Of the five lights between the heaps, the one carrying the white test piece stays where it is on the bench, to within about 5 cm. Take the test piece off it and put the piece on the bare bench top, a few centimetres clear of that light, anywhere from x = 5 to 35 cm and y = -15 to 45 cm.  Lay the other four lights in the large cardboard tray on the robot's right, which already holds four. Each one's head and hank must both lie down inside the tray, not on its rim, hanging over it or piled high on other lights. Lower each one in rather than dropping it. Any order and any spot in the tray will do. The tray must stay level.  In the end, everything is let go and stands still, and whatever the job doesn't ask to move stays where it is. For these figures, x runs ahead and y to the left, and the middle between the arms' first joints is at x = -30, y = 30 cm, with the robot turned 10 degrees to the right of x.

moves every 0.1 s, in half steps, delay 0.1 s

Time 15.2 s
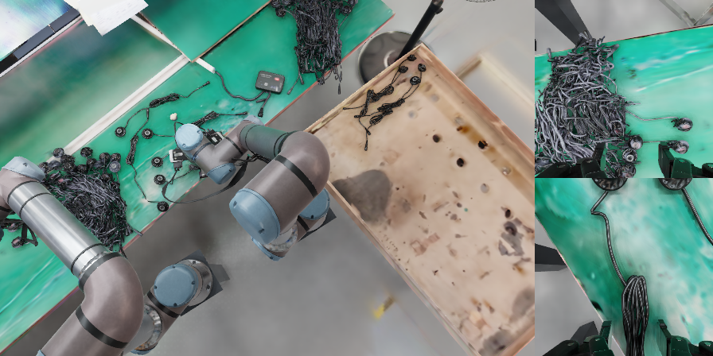C576 R444843342499600500483500599048 L320784287500600499415500447056

R500500500500500500460
R500500500500500500460
hold
R500484500500500500464
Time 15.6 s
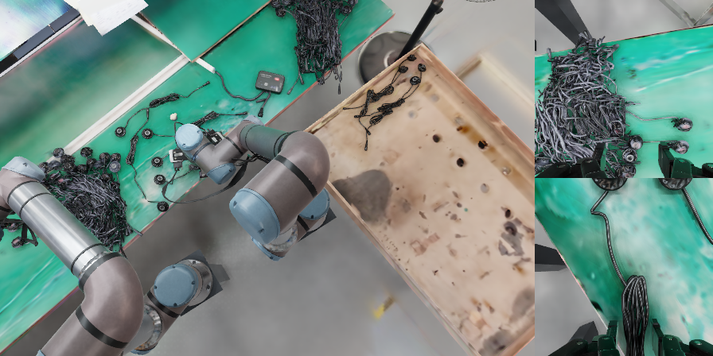C576 R444843342499600500483500599023 L320784287500600499415500447056

R500468500500500500477
R498442499500500500477
R493418500500500500477
R484392495
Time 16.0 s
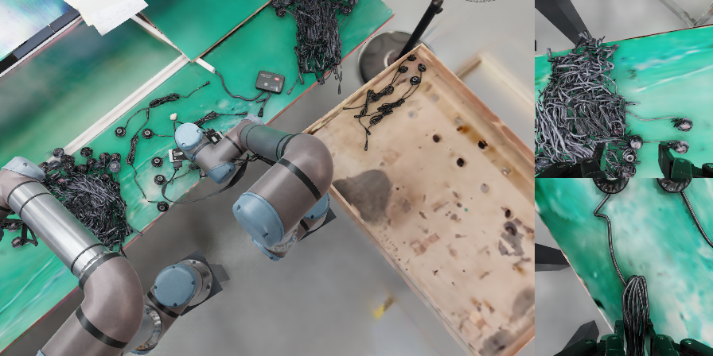C576 R444839341500600500483500599023 L320784287500600499415500447056

R473372491
R452352478
R433340468
R431324467
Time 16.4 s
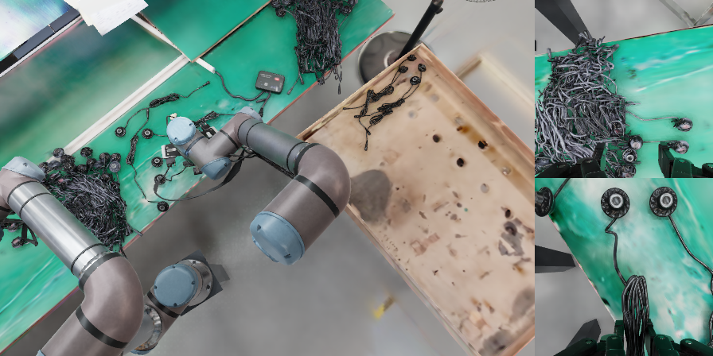C576 R440823340500600500483500599023 L320784287500600499415500447056

R437310469
R452304475
R465302481
R474314484
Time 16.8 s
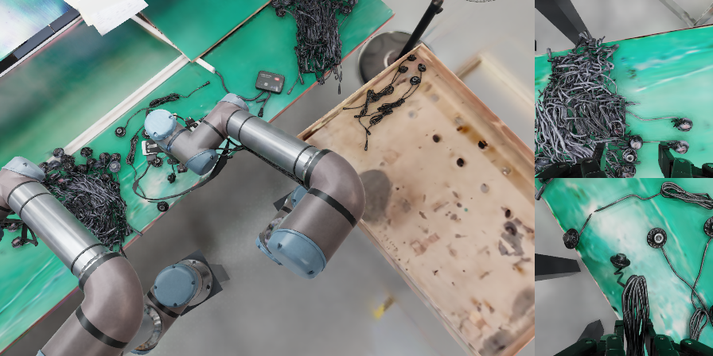C576 R433801337500600499483500599023 L320784287500600499415500447056

R481328489
R486352492
R488372493
R493410496
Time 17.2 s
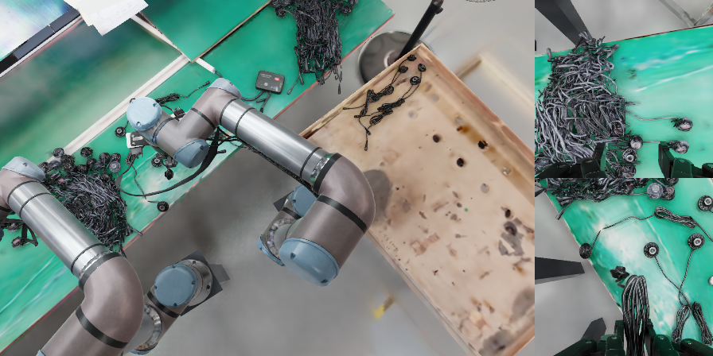C576 R430782335500600499483500599023 L320784287500600499415500447056

R495440497
R498466499
R498480499
R500488500
